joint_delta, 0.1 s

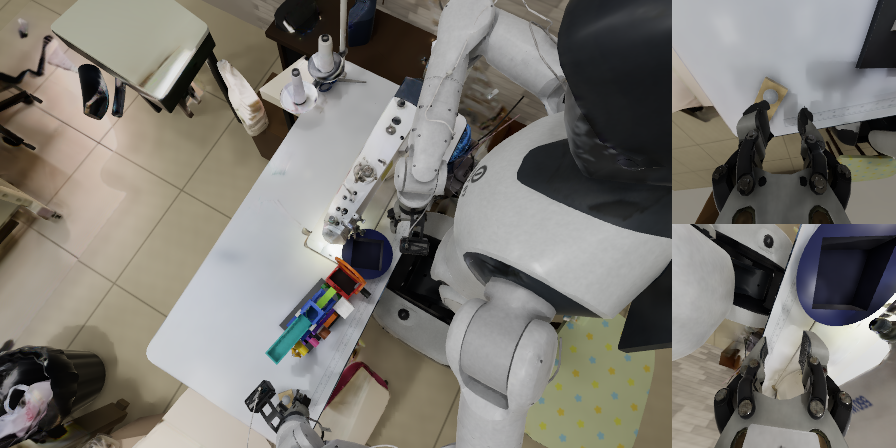R joints 3 -73 -24 -118 -15 -8 60, 176 28 129, -16 20 -97, 91 41 -7, 45. L joints -59 43 56 -90 40 -36 -62, 209 589 58, 21 -5 -98, -21 -98 0, 36. Camera 237 308 1017, 12 -21 -97, -87 -50 0

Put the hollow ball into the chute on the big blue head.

R500500500500500500500501 L443431558569474471471501
